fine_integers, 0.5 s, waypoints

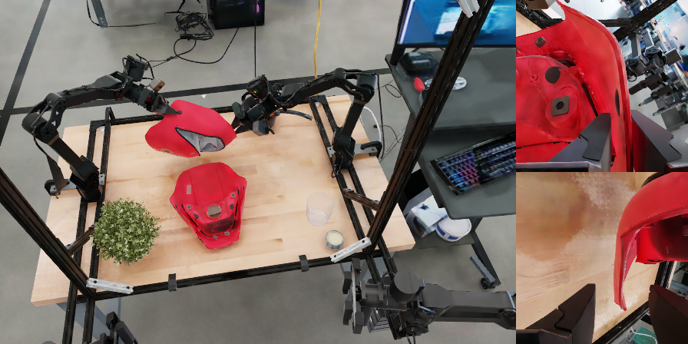R 113 -69 149, -2 80 -60, -16 59 79, 27. L 90 125 283, -54 -82 -19, -57 20 80, 7. Camera -888 5 1172, 61 -10 -79, -16 -99 0
11281,-6914,14875,-2357,27540,13747,2653,8978,12472,28307,14469,-9995,334,684

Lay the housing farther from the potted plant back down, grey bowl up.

11244,-3343,12250,-2304,27546,13741,2610,8978,12472,28302,14470,-9995,334,0
